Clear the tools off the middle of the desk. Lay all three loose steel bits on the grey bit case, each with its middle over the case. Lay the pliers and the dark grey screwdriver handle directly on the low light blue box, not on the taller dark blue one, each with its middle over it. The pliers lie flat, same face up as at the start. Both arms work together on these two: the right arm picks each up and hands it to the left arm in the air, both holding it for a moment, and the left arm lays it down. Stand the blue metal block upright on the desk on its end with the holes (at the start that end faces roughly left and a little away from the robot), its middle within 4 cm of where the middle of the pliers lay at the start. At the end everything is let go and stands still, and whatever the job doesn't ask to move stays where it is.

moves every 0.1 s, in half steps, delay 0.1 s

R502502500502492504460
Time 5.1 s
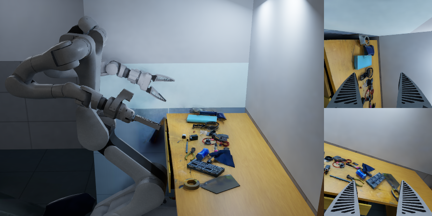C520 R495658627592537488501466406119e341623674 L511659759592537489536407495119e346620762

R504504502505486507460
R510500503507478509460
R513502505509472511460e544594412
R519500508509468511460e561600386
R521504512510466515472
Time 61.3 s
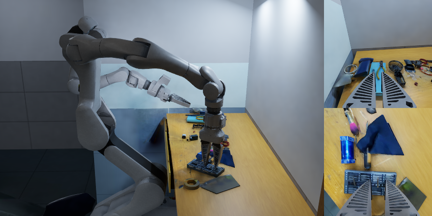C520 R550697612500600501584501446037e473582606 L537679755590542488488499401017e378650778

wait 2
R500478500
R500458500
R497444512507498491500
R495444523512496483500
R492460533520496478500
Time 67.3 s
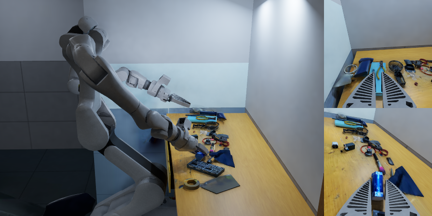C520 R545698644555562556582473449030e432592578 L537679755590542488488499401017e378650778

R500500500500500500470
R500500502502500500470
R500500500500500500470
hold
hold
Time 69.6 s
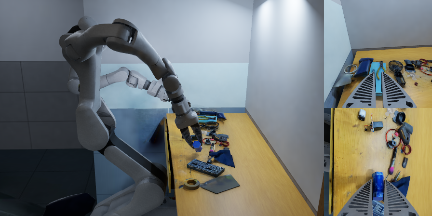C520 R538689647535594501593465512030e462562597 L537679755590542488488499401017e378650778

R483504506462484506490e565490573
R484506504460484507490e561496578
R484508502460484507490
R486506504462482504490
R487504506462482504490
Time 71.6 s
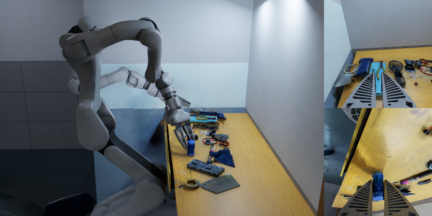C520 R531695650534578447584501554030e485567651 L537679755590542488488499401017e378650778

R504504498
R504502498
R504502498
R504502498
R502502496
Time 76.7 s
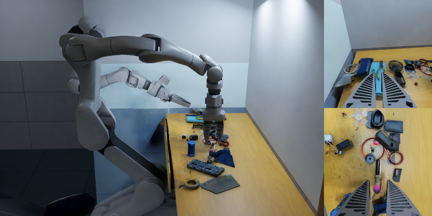C520 R559694662501600500599499485046e485584631 L537679755590542488488499401017e378650778

hold
hold
hold
hold
R500516500502500500473
R500532500502500500473
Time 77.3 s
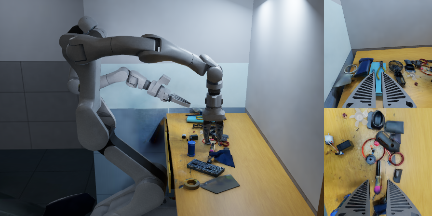C520 R558695662501600500599499486031e485585632 L537679755590542488488499401017e378650778

R500534498500500500489
R500530498
R504520498
R509512495
R513506492498496498500
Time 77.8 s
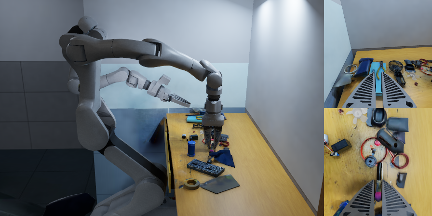C520 R559701663501600501599499485018e485589633 L537679755590542488488499401017e378650778

R511504493498494500500
R511502491
R513504488498496498500
R513504488498494498500
R515502488498494500500
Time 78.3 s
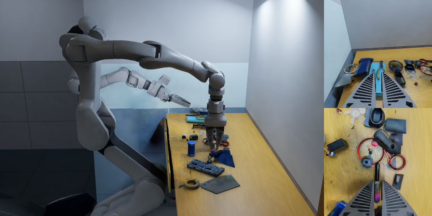C520 R562701663501600502599500489018e485592636 L537679755590542488488499401017e378650778

R511502491496494500500
R509504491
R503494492
R499486490
R501462488
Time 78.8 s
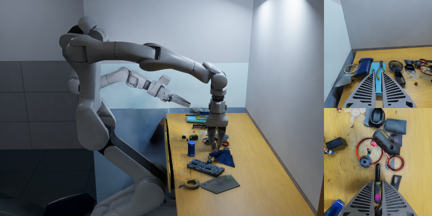C520 R562700663499600501600501493018e485591636 L537679755590542488488499401017e378650778

R506440485
R497450474498518496500
R485468461497532494500
R481482454497536494500
R483490456497534494500
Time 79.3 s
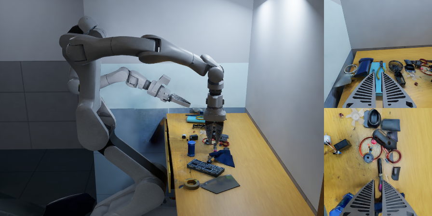C520 R558693658502600500596498473018e484583629 L537679755590542488488499401017e378650778

R488494463498526496500
R488494469498520496500
R491494475498518496500
R493494477498516498500
R496494480498512498500
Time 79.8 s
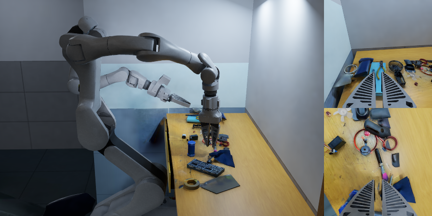C520 R555693653504600499591496458018e483581624 L537679755590542488488499401017e378650778

R498496484498508498500
R498496484498508498500
R496496486498510498500
R494498485500510498500
R496498484500508498500
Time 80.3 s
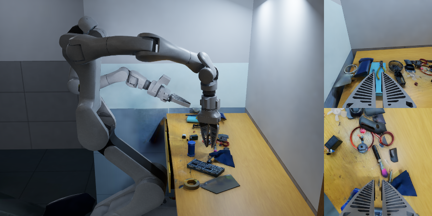C520 R553693651505600498587495452018e482581622 L537679755590542488488499401017e378650778

R496500486498506498500
R499500492
R497500492
R499500492
R499500494
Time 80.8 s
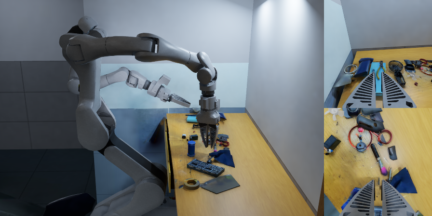C520 R553692650506600498586494450018e481581621 L537679755590542488488499401017e378650778

R500500496
R502500496
hold
hold
R502514500500496500491
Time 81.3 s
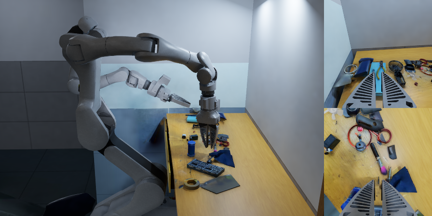C520 R553692649506600497586494450018e481582621 L537679755590542488488499401017e378650778

R502528500500492500491
R502532500500490500500
R500524500500490500500
R502520500
R500518500
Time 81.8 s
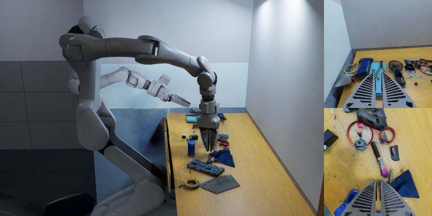C520 R554698649506600498589494454009e481584621 L537679755590542488488499401017e378650778

R500516498
R502514498
R504512498
R504510498
R504508498
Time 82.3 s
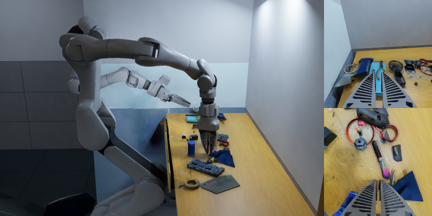C520 R553701650505600498589494454009e481586621 L537679755590542488488499401017e378650778

R504508498
R504506498
R504506498
R504504498
R502504498
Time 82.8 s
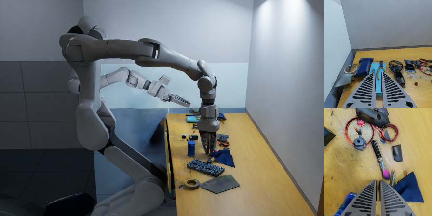C520 R553701650506600498589494454009e481586621 L537679755590542488488499401017e378650778

R502504498
R502502498
hold
hold
R502500498500498500495
R502500498500498500495
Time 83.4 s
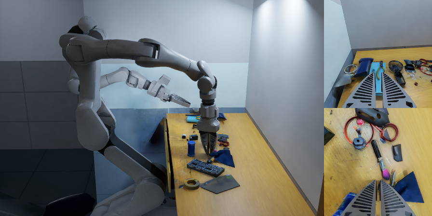C520 R553702650505600498589495455003e481586621 L537679755590542488488499401017e378650778

R504500498
R504500498
R504500498
R506500497
R506500497
R504500498
hold
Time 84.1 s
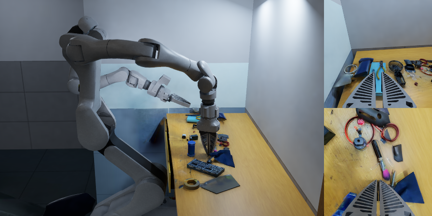C520 R554702649506600498589494455003e481586621 L537679755590542488488499401017e378650778

hold
hold
R500478498
R500456498
R500432484
R497420472500502502500
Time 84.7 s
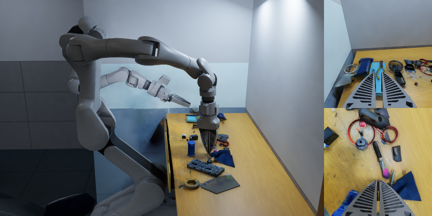C520 R553696649505600498590494456003e480583619 L537679755590542488488499401017e378650778

R490440451
R488464433500502502500
R484478431
R486486435504500502500e472500453
R482494434504500504500e470508453
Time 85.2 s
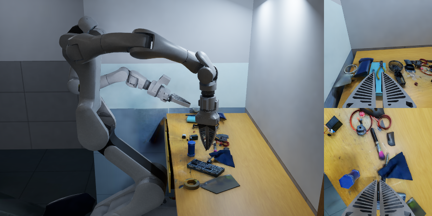C520 R549687633503600498590497456003e476576610 L537679755590542488488499401017e378650778

R479502440505502506500
R486504467
R493510475
R493518473
R491520471
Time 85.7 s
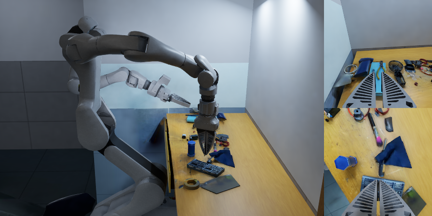C520 R546690623500600500589500455003e472577604 L537679755590542488488499401017e378650778

R491518477502500502500
R494512487
R497512494
R498514496
R498514498
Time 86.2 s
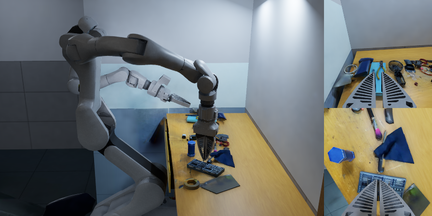C520 R544694620499600501590501455003e470579602 L537679755590542488488499401017e378650778

R500512498
R500512498
R502510498
R502506500
R502506500
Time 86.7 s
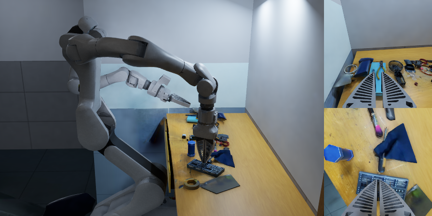C520 R544696620499600501589501455003e471581602 L537679755590542488488499401017e378650778

R502506502
R502504502
hold
hold
hold
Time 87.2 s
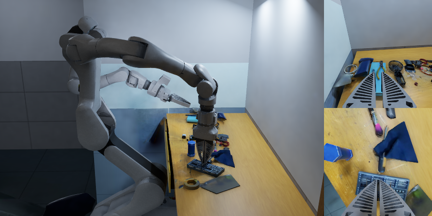C520 R544697620499600501589501455003e471581602 L537679755590542488488499401017e378650778

hold
R502498502500500500519
R502498502500500500519
R500500502500500500512
hold
hold
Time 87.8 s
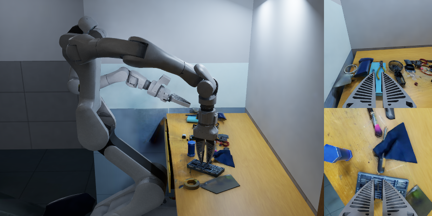C520 R545697620500600501589501455020e471581602 L537679755590542488488499401017e378650778

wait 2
R498478500
R500456500
R504432496
R505424493
R505434491
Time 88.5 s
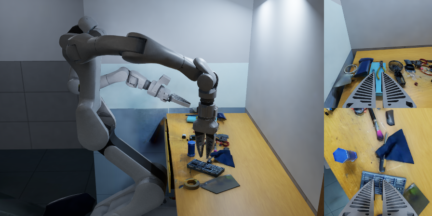C520 R544687621499600502590502456021e470576602 L537679755590542488488499401017e378650778

R503446492
R501470492
R501488494
R499496494
R499496494
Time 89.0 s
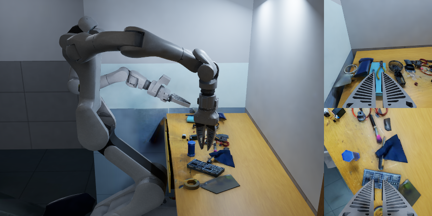C520 R545680621499600501590501456021e469572601 L537679755590542488488499401017e378650778

R499496494
R499496494
R500498496
hold
hold
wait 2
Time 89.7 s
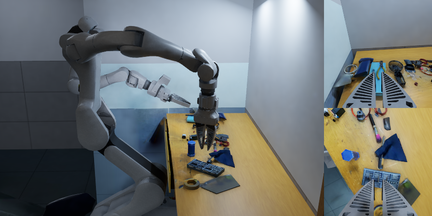C520 R545680620500600501590501455021e469572601 L537679755590542488488499401017e378650778

hold
hold
hold
hold
hold
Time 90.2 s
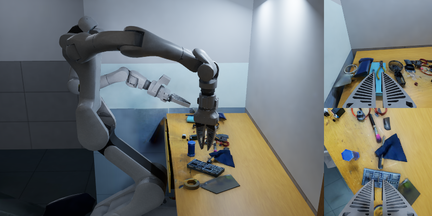C520 R544680620499600501590501455021e469572601 L537679755590542488488499401017e378650778

hold
hold
hold
hold
hold
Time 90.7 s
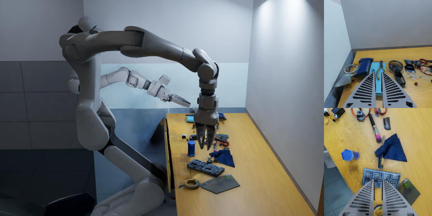C520 R544680620499600501590501455021e469572601 L537679755590542488488499401017e378650778

done
